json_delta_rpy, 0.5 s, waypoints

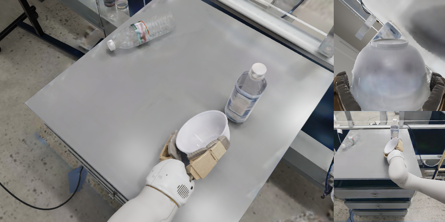R 673 -45 81, 99 13 -7, -14 73 -67, 127. Camera 439 -135 656, 36 29 -89, 65 -76 1

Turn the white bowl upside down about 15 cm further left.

{"arm": {"position": {"x": -4.3, "y": 53.1, "z": 17.0}, "rotation": {"roll": -48.7, "pitch": -1.5, "yaw": 6.0}, "grip": 0.50}}
